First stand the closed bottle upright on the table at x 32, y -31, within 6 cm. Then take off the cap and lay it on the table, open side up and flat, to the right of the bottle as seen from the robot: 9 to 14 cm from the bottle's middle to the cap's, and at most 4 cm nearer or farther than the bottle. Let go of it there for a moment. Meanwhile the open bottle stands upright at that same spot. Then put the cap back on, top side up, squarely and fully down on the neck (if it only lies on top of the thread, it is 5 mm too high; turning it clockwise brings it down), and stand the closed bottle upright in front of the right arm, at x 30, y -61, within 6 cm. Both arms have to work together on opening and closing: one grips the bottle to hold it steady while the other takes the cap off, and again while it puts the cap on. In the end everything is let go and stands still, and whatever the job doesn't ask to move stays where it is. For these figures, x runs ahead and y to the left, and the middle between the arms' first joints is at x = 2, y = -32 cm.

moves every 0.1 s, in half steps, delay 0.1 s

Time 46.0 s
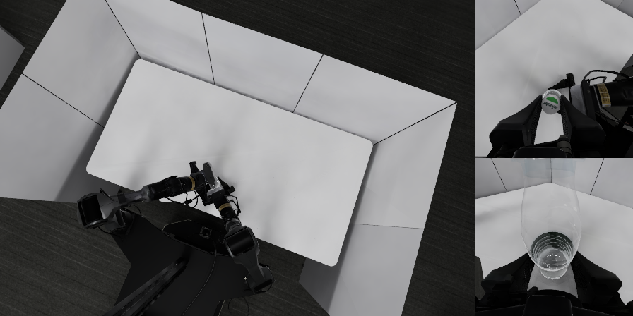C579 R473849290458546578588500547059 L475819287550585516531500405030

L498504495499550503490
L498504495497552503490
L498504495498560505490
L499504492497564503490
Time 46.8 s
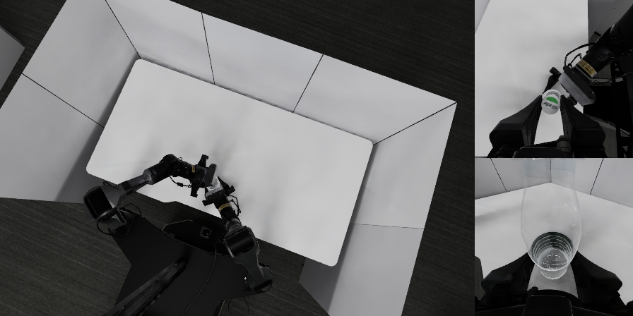C579 R473849290458546578588501547059 L475819287549585481466499406030

L495504494498556501490
L495504494498540501490
L496504495499524503490
L497504497499516503490
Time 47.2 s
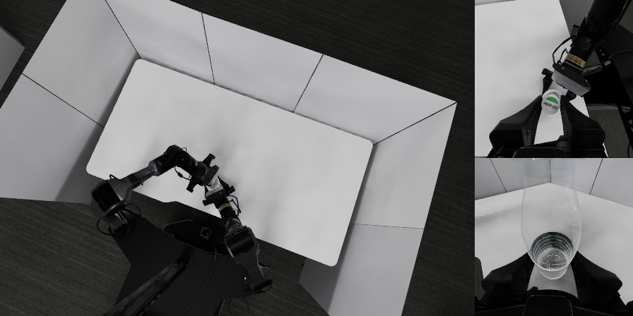C579 R473849290458546578589502546059 L475819287544585470447498415030

L496504495500514500490
L496504495500514500490
L496504495501512502490
L496504495501512502490
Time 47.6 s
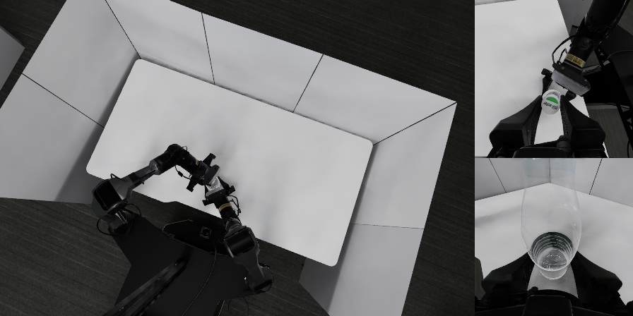C579 R473849290458546578589502546059 L475819287544584469446497416030

L496504495503512501490
L497504497502510499490
L497502497502508499490
L497502497502506499490
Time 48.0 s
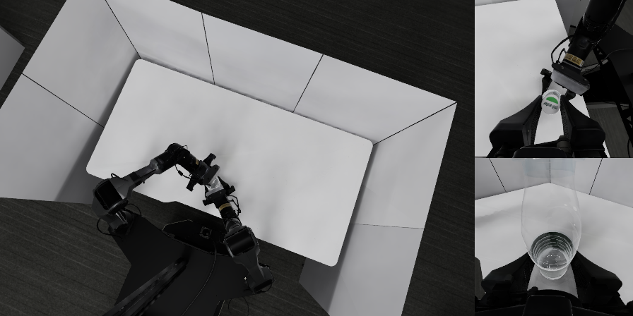C579 R473849290459546579589501546059 L475819287544584468445497417030

L497502497
L497502497
hold
L499502498501502502523
